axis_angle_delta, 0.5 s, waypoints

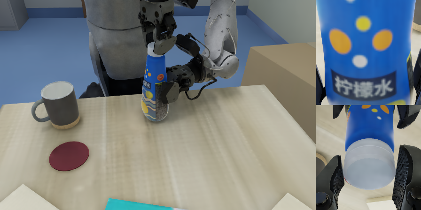R 232 99 210, -1 1 -100, 77 64 0, 43. L 237 90 102, 50 -87 1, -87 -50 0, 74. Camera 797 45 478, -79 8 -61, 9 100 2

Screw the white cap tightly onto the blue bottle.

right position: 0.1 -0.4 -0.2; rotation: -0.01 0.00 -1.00 57.3; gripper: 3.7
left position: 0.0 -0.1 0.0; rotation: -0.38 0.93 -0.02 0.1; gripper: 5.0
